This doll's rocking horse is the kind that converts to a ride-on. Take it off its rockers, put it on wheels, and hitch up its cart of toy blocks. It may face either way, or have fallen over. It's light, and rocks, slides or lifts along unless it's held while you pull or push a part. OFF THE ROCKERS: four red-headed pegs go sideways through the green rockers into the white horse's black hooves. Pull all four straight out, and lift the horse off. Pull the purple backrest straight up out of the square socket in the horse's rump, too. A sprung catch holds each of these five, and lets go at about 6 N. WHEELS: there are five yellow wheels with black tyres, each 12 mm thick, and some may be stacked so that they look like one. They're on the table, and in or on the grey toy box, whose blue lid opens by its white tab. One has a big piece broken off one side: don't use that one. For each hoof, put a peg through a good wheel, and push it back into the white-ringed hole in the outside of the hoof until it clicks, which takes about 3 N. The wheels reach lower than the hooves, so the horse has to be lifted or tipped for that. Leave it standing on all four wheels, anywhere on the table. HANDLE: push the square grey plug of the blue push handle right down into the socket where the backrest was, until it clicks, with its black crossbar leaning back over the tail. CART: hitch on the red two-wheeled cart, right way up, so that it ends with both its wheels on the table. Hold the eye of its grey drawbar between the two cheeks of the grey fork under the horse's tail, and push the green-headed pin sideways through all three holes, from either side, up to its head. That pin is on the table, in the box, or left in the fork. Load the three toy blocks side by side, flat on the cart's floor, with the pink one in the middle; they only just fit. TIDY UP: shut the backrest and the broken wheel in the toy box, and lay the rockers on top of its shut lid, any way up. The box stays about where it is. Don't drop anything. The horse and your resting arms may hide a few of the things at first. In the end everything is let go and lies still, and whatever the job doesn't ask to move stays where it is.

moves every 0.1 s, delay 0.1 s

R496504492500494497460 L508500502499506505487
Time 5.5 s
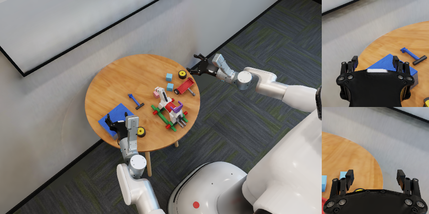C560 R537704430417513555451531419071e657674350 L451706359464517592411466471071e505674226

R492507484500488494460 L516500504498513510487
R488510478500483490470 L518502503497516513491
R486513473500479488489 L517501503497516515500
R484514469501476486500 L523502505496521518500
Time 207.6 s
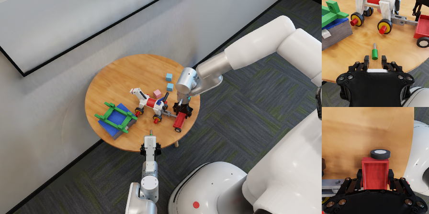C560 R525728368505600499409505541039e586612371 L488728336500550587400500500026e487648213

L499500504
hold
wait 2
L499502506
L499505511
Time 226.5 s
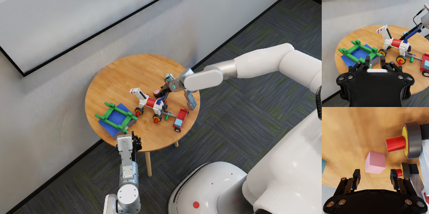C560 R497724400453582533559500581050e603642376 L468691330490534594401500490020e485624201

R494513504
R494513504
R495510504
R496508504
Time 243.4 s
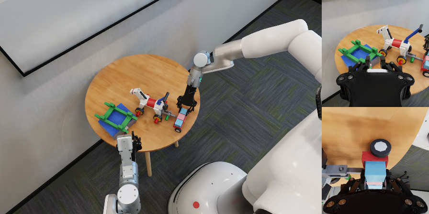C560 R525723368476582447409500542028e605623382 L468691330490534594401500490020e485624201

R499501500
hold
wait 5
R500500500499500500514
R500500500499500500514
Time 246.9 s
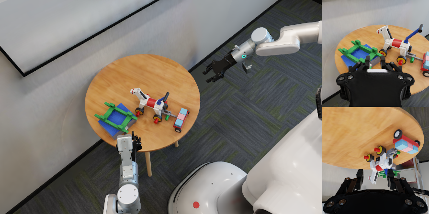C560 R550693397430570486481501598040e664610380 L468691330490534594401500490020e485624201

hold
hold
hold
hold
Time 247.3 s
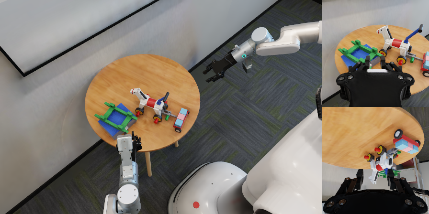C560 R550692398430570486481501598040e664610380 L468691330490534594401500490020e485624201

hold
hold
hold
hold
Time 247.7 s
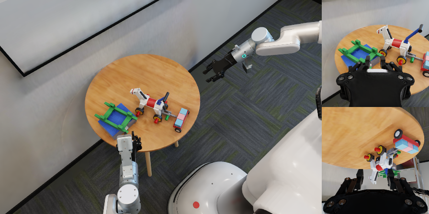C560 R550692398430570486481501598040e664610380 L468691330490534594401500490020e485624201

done
